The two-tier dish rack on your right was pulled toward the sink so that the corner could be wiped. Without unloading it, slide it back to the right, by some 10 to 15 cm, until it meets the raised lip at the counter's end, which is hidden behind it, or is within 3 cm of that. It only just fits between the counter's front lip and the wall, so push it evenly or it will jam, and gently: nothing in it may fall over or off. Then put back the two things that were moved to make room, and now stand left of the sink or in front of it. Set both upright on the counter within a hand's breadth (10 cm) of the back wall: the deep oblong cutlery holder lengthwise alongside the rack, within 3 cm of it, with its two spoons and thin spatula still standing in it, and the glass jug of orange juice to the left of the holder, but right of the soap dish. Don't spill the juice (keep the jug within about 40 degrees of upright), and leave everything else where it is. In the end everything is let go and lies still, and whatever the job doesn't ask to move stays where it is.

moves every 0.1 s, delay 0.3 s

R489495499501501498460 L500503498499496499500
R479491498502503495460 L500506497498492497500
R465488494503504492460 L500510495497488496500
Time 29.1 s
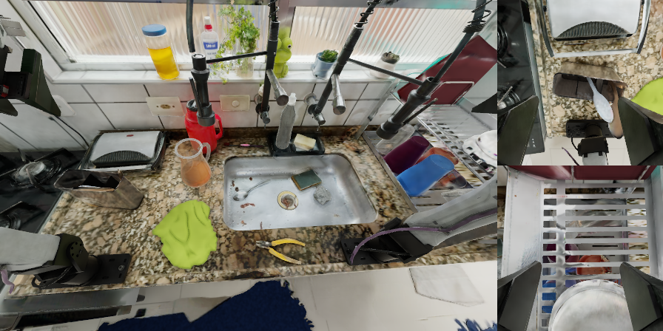C553 R664563353497554584600498505087 L385563334497587549600501504087

R457479491505505487460 L500511494497485495500
R463475490506506486460 L499509494498485496500
R467482489507507486478 L499507495499484496500
R470493488506508488500 L498506494500483497500
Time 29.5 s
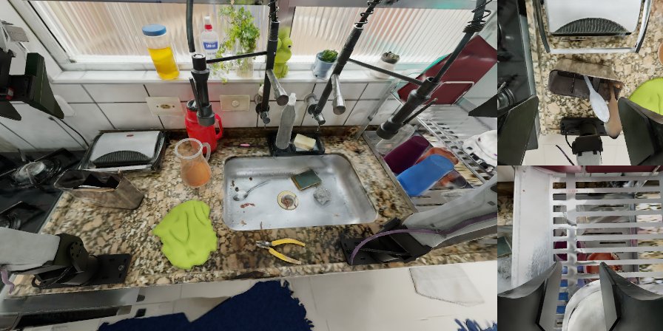C553 R657566352498556583600497504032 L385565333497589545600498510087

R467500486506508488500 L499507493500481496500
R480494490506507490500 L499503494501485498500
R483494489507507489500 L499502495501485498500
R483500488507508488500 L498503495501485498500
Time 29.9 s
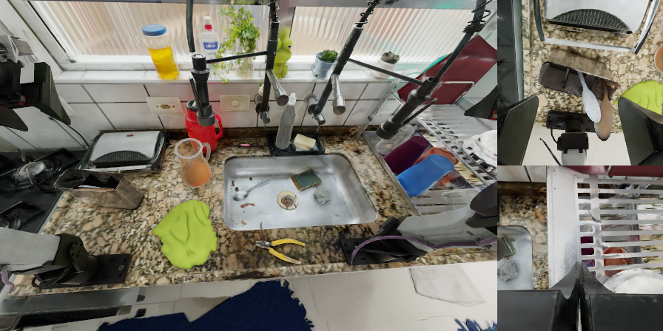C553 R643564348507553585599486500000 L386570332496592539597494524087

R473510485506508488500 L498507493500483497500
R482501488506507490500 L499504493501486498500
R488500489508508489500 L499504494501485498500
R490507489508509489500 L498504494501484497500
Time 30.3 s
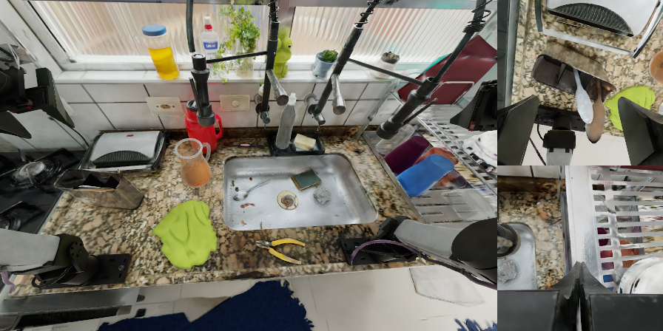C553 R633568343514550586597478497000 L386573331494593536593492537087

R483519486507508488500 L498507492500482497500
R485518486508509487500 L498510491499480496500
R493518490509511487500 L497511491499478496500
R500515494509512489500 L497509492500479497500
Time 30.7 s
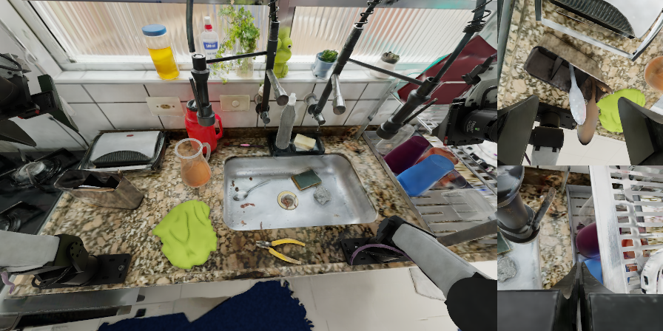C553 R624574339519547586595470495000 L386576329493594533587490548087

R505518499508513489500 L497508493500480497500
R506519503508514489500 L498508493500480497500
R505520506508514490500 L498509493500480497500
R506520508508515490500 L498510492499480497500
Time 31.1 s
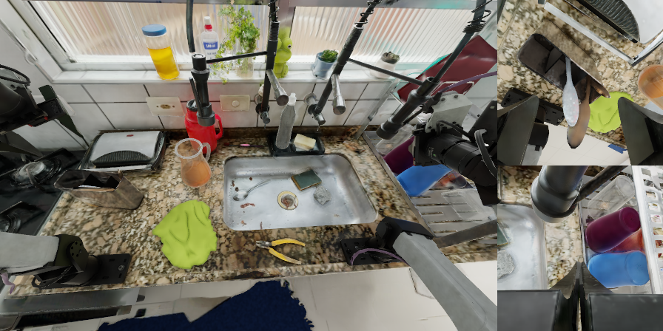C553 R616586335523543587591460495000 L387582327492596527576488563087

R507518510509516491500 L498510492499480497500
R506520512508516491500 L497510492499480497500
R507510510508514494500 L497506494500484498500
R507511510508514494500 L497506493499484498500
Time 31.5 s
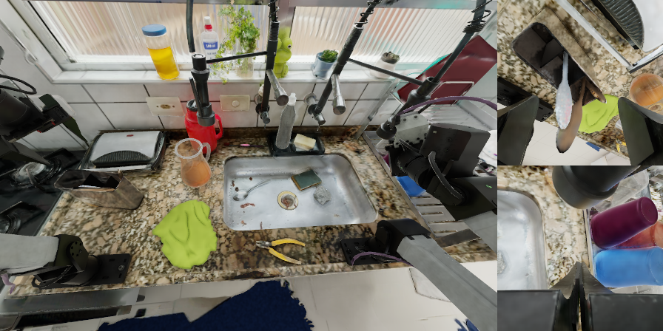C553 R613599337531542585586450493000 L387586326492597522564488576087

R506513512509515494500 L498508493499483498500
R503522513507514494500 L499511491498482498500
R507527513506515494500 L499515490496479497500
R511522515509517495500 L499517490496476496500
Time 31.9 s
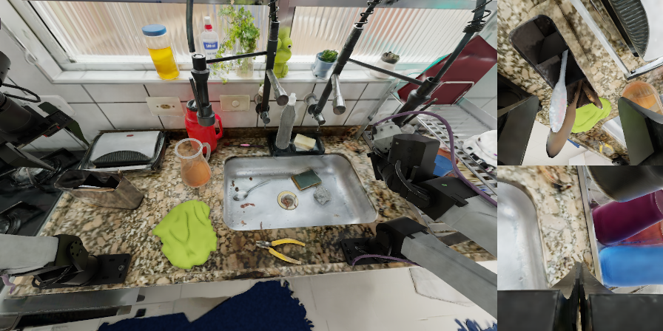C553 R613607339540541582581443488000 L387589325493598519553488584087

R510508514512514497500 L498512491497480497500
R516505515512515497500 L499513491495480497500
R521502516514516498500 L499512492495481497500
R521503513511515498500 L500511491494483498500
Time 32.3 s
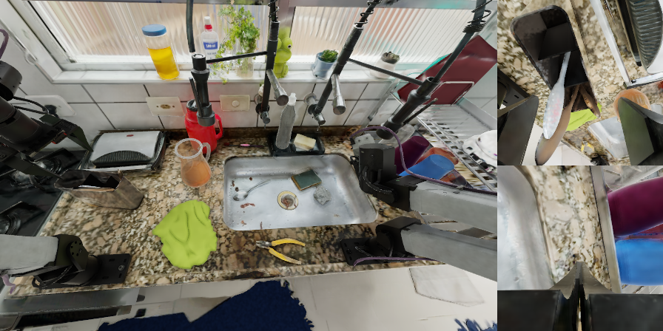C553 R614624342553543573573433486000 L387596322494599512535491593087

R524500510510513498500 L499510492494484498500
R523493510512511498500 L499508494495486498500
R523495508509511497500 L499509493495487498500
R520496505507509497500 L499508493494489498500
